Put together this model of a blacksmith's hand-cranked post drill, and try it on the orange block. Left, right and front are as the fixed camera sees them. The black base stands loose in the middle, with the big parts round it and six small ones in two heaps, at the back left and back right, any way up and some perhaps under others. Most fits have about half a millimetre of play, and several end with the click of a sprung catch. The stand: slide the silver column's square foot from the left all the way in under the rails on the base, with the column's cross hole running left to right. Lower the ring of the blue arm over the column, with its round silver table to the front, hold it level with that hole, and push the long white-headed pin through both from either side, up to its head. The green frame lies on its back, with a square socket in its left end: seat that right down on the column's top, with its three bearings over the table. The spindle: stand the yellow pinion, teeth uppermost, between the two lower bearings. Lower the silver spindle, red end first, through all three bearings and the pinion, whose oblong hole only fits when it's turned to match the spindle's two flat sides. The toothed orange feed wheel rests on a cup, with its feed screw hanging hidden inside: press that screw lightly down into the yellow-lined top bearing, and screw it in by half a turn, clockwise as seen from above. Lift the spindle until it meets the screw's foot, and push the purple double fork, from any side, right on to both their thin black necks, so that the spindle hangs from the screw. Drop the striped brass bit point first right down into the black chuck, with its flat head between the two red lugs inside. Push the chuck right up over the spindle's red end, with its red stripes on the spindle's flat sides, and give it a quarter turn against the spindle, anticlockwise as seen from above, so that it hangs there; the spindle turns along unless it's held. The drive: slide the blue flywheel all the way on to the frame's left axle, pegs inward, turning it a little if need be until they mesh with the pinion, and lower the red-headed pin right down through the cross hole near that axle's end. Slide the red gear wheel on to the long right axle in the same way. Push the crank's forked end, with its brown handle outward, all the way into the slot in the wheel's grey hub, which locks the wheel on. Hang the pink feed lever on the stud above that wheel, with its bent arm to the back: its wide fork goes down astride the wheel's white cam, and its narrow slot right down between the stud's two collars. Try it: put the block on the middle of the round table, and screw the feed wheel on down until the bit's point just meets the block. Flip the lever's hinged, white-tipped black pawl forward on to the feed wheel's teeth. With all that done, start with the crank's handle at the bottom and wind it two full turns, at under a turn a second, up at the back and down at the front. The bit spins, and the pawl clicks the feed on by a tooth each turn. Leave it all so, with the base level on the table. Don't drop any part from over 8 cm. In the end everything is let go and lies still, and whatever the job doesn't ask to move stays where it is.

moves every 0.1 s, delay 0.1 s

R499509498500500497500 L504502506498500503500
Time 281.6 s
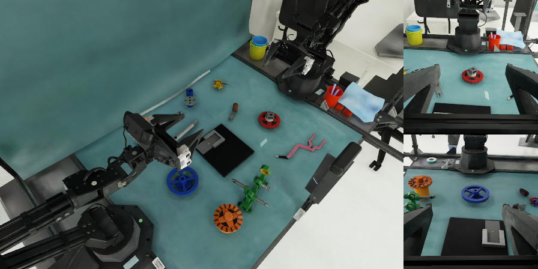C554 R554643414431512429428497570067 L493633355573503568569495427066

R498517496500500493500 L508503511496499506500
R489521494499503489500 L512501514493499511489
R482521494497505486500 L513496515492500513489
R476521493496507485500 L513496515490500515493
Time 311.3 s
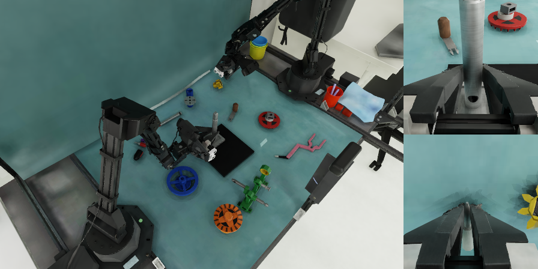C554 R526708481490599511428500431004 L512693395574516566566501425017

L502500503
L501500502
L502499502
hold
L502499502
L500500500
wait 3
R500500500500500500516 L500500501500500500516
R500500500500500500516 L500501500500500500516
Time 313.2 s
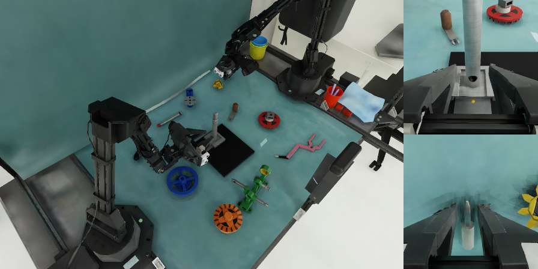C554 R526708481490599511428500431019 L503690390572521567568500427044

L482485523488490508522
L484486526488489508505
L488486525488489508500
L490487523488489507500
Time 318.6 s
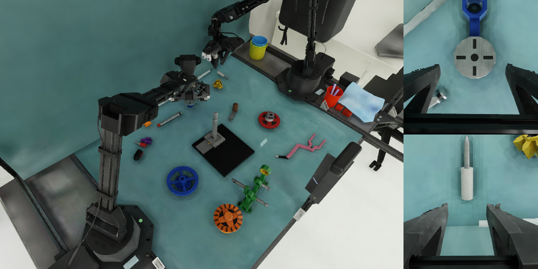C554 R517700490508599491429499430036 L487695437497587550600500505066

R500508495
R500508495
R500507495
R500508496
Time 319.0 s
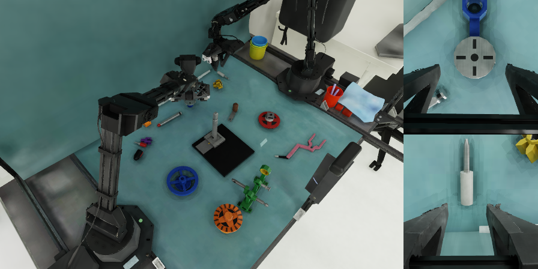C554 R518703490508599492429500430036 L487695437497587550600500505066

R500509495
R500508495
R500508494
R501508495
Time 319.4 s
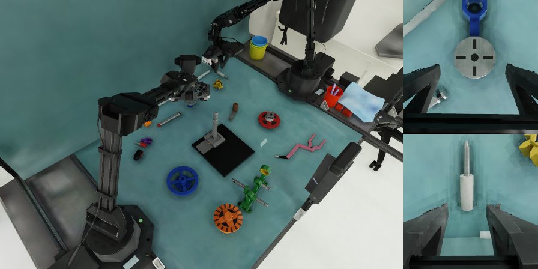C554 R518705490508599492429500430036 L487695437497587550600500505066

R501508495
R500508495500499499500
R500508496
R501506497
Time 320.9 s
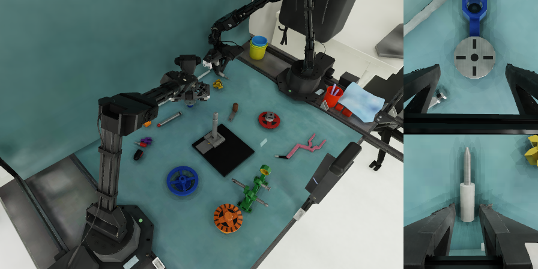C554 R518709489509599491429500430011 L487695437497587550600500505066

R499499500500500500489
R499498501500500500489
R499499501500500500489
hold
hold
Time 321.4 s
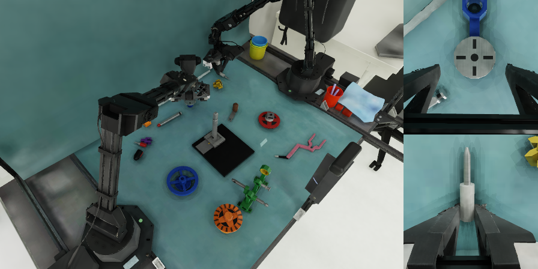C554 R518708489509599491429500430011 L487695437497587550600500505066

R498499501
R498499501
R498499501
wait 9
R499486499501500501490
R498473498
R496462492501504503490
R494458486500509504490
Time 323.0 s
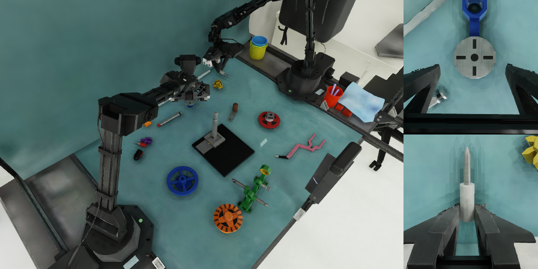C554 R519703489510599491428501431011 L487695437497587550600500505066

R498466477498514503490
R502473471497516502490
R504478470497518501490
R506481469497519501490
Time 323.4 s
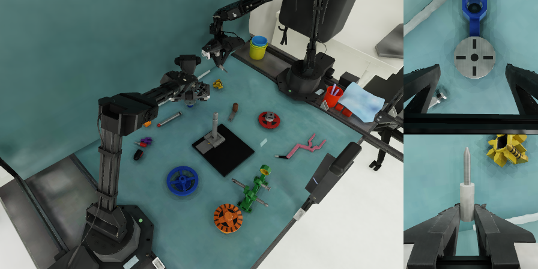C554 R518694483505599488417498445011 L487695437497587550600500505066

R508484470496520500490
R510486471495520499490
R512488471495519498490
R513490471495519497490
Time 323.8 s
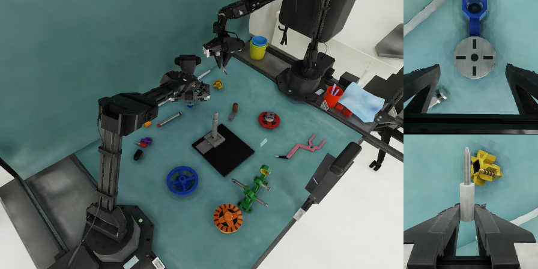C554 R520688474502598482404497471011 L487695437497587550600500505066

R514491470495519497490
R516493471495519496490
R518494471494519495490
R519496472494519494490
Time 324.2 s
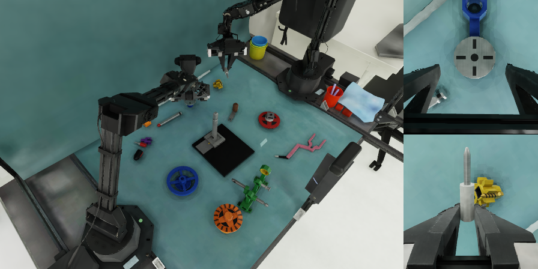C554 R525685465501597477400500496011 L487695437497587550600500505066

R520497471494519494490
R520497472495518493490
R521498471495518493490
R523500471494518492490
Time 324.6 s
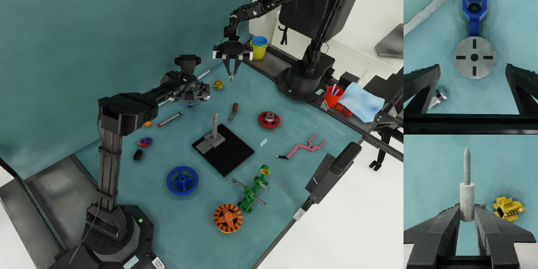C554 R531684457503596471402509520011 L487695437497587550600500505066

R524501472494518491490
R524502472495518490490
R525503472496517489490
R525504472496516489490
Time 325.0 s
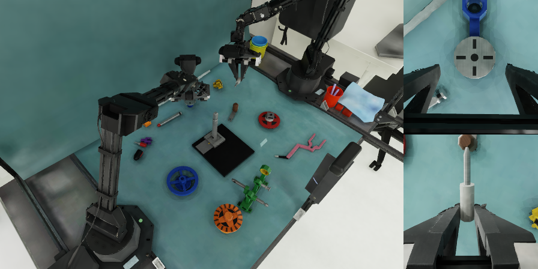C554 R538685449507593464411522541011 L487695437497587550600500505066

R526505471496516488490
R526506471496516487490
R527509469498514485490 L500506505
R525511470499513485490 L502511508
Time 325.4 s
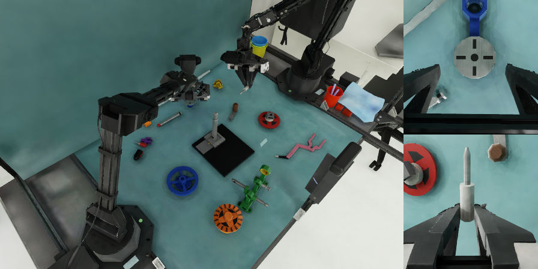C554 R546686439513590459426536557011 L487695437497587550600500505066

R519509477499508489490 L501511509
R511508479499506491490 L500514508
R505506479500505492490 L499514508
R503506478500504492490 L498514509
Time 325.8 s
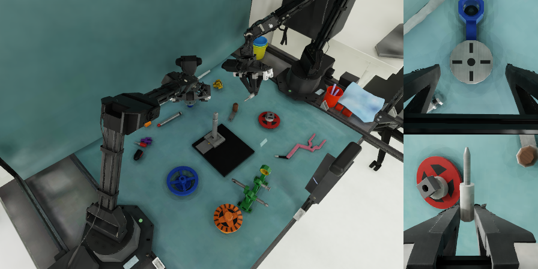C554 R551688432520588457437545563011 L488697439498587550600500505066

R499503480499503495490 L497513509
R496502484499503497490 L497511508
R494501487 L496510507
R494501490 L497510507
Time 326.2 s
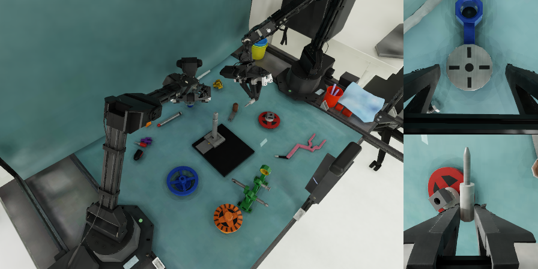C554 R550689427522587457441548565011 L488700440498587550600500504066

R493500490500500499490 L497509507
R493500490 L497510506
R494501490 L496509506
R497501492 L496509505
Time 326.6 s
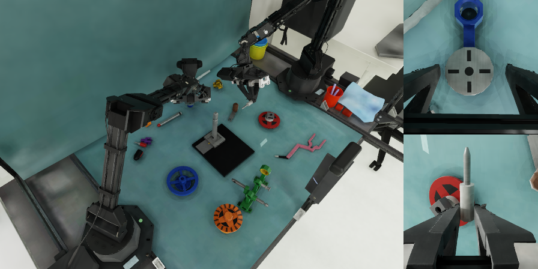C554 R548689426523587457441548565011 L488701441498587550600500504066

R498501494 L497507505
R499500495 L497506505500498500467
R499500496 L497505504500498500467
R500500496 L496504504500499500479
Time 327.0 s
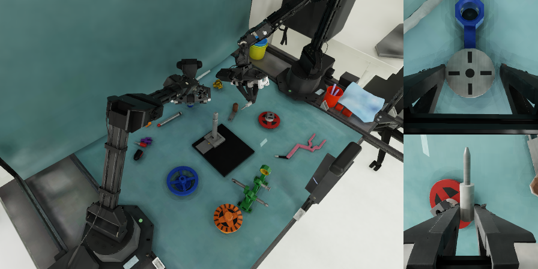C554 R547689425523587457441548565011 L488702441498587550600500505048

R500500496 L497504504500499500486
R500501496 L497505502500499500486
R500500498 L497505501499499501486
L497504500
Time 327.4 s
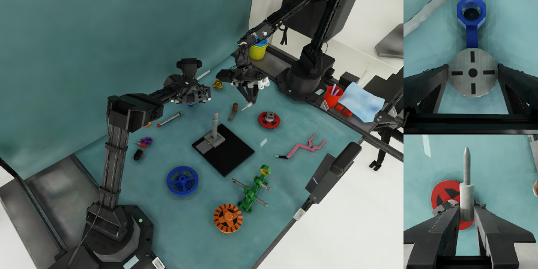C554 R547689424523587457441548565011 L488702442498586551600500505048

L497505499
L498504499
L499503499
L498504498
L497504499
L498504498
L498504498
L499493506
R499500500 L500483513
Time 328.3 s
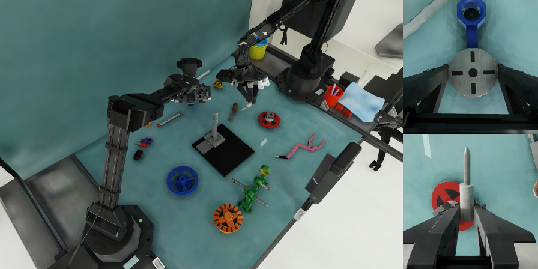C554 R547689424523587457441548565011 L488702443497587550600500506048

L495471514500497499490
L491461513501495497490
L487459506501492496490
L486456501500490496490
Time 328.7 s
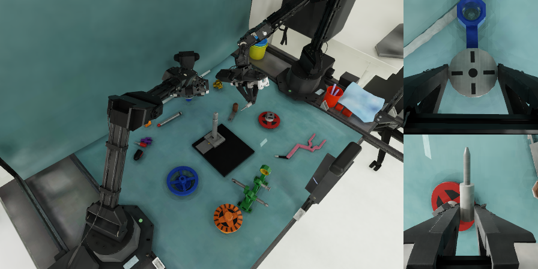C554 R547689424523587457441548565011 L485697446495588547599500511048

L485448495500488496490
L485444490500488497490
L491454491501492498490
L494455486501492499490
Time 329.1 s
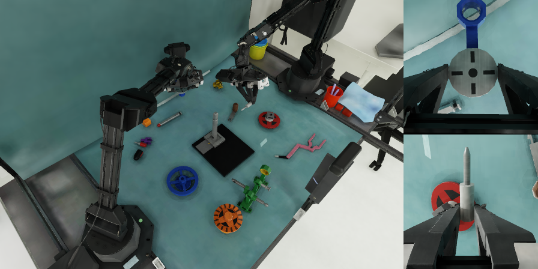C554 R547689424523587457441548565011 L478686443489591541597499526048

L496454479499490500490
L497452475499490501490
L501453470499491502490
L506456467498491503490
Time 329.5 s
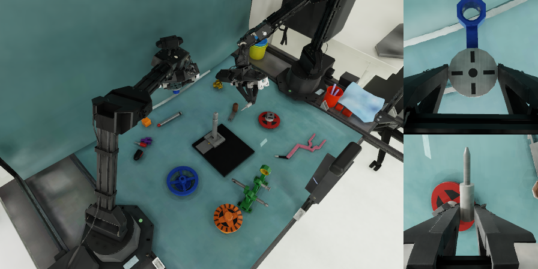C554 R547689424523587457441548565011 L474677436482592534592503540048

L507460463497491504490
L510464461497492505490
L513465461498493505490
L514468460498493506490
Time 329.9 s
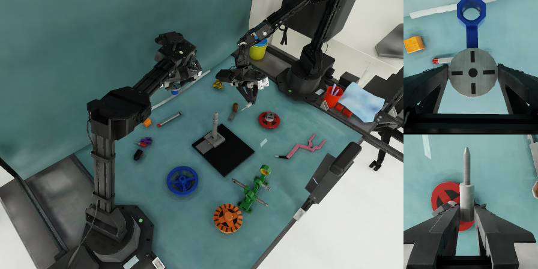C554 R547689424523587457441548565011 L475669425474593526586510550048

L517470460500495506490
L520473460501496506490
L521474461501496506490
R497504497 L524474464502497505490
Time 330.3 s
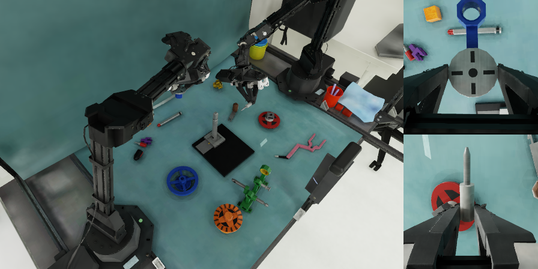C554 R547689424523587457441548565011 L481660412464591522580518557048

R493507494500501499490 L526474466504498504490
R490509492 L526473471505498502490
R488510490 L529475471506499501490
R486511489 L530477471507499501490
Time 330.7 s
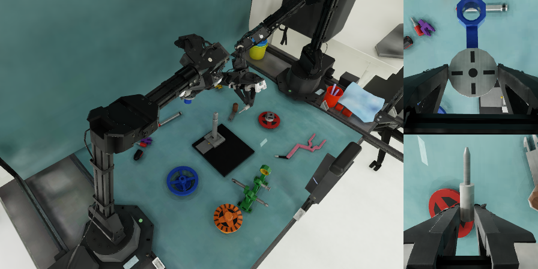C554 R545692422524587457442549566011 L489656403459589522577520561048

R487509489 L528480474506500501490
R486509488 L531483474506501500490
R484510487 L533486475506501499490
R484511487 L534489476507501499490
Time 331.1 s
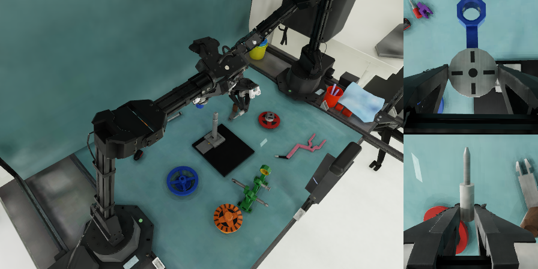C554 R539696418524587457443549566011 L500652393458587527576516563048

R483510486 L538493477507502497490
R484508486 L539496479507502496490
R486505488 L533497483506502496490
R489504490 L527503487504502497490
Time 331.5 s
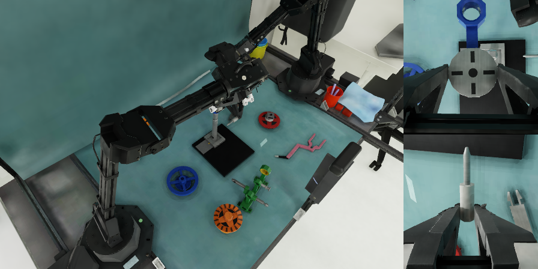C554 R534700414524587457443549566011 L512651386463586534577508564048

R491503492 L522507489503501497490
R492502492 L519509490502501497490
R494501493 L516508490502501498490
R494500494 L514507490
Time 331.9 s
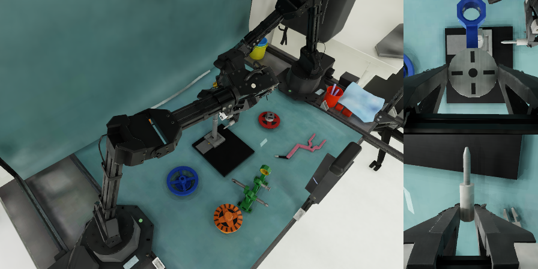C554 R531701411524587457443549566011 L518654384466587536577503564048

R496499496 L509505491
R496499496 L505506495501502500490
R496499496 L503506497
R495499495 L501507498
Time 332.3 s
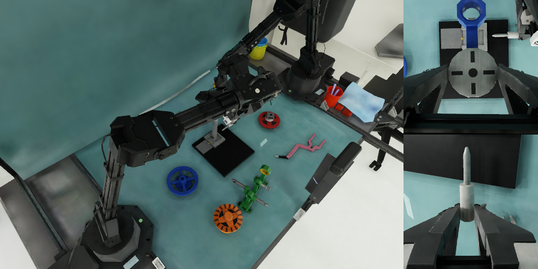C554 R529702410524587457443549566011 L521656384468587537577502564048

R494498495 L501507498501500500490
R495499494 L500508499
R496498496 L499506499
R499498498 L499504498
